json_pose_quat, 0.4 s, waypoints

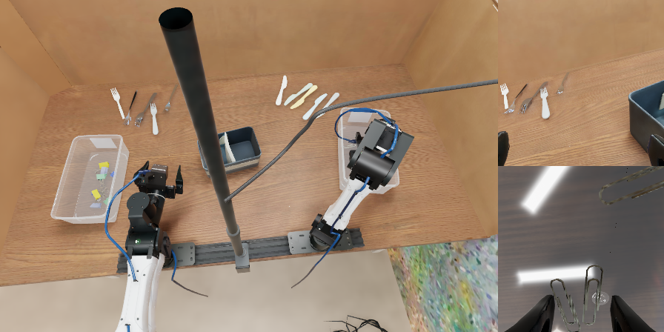R 246 -449 16, -1 0 -100, -10 -100 0, 39. L 242 219 182, 98 -14 -12, -17 -97 -19, 93. Camera -188 -23 965, 46 -2 -89, -9 -100 -2
{"right": {"position": [0.246, -0.449, 0.016], "rotation": [0.002, 0.999, -0.050, -0.003], "gripper": 0.039}, "left": {"position": [0.242, 0.219, 0.182], "rotation": [0.017, -0.737, 0.128, -0.664], "gripper": 0.093}}

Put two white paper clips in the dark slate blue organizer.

{"right": {"position": [0.246, -0.445, 0.012], "rotation": [-0.001, 0.999, -0.051, -0.008], "gripper": 0.027}}
